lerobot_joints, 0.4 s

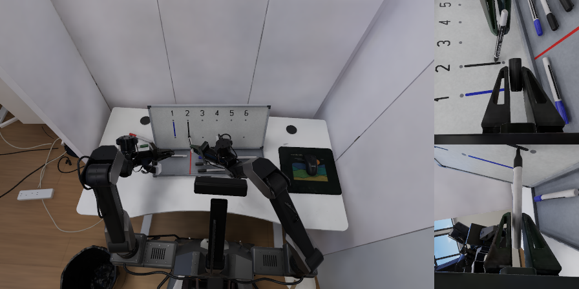R joints 44 139 -81 -44 17 82, 410 131 136, 43 86 -28, -17 -22 -96, 13. L joints 7 111 -36 -39 -61 107, 370 229 147, 47 -81 -35, -47 10 -88, 15. Camera -109 5 1059, 51 2 -86, 8 -100 3
{"right_j1.pos": 43.5, "right_j2.pos": 138.8, "right_j3.pos": -81.0, "right_j4.pos": -43.8, "right_j5.pos": 17.3, "right_j6.pos": 81.5, "right_grip.pos": 14, "left_j1.pos": 7.1, "left_j2.pos": 110.5, "left_j3.pos": -35.6, "left_j4.pos": -38.9, "left_j5.pos": -61.1, "left_j6.pos": 107.2, "left_grip.pos": 16}

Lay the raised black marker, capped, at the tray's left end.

{"right_j1.pos": 44.6, "right_j2.pos": 138.8, "right_j3.pos": -75.7, "right_j4.pos": -48.5, "right_j5.pos": 15.9, "right_j6.pos": 81.9, "right_grip.pos": 0, "left_j1.pos": 7.1, "left_j2.pos": 110.5, "left_j3.pos": -35.6, "left_j4.pos": -38.9, "left_j5.pos": -61.1, "left_j6.pos": 107.2, "left_grip.pos": 0}
